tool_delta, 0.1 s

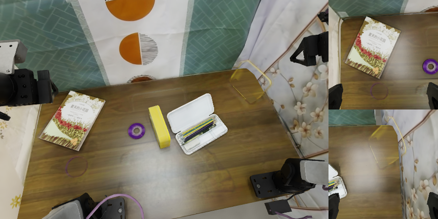R 397 342 346, -6 87 48, 99 -1 14, 90. L -307 338 225, -9 87 48, 99 2 14, 90. Camera 665, 0 88 47, 100 0 0

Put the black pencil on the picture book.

L498517508497496505500
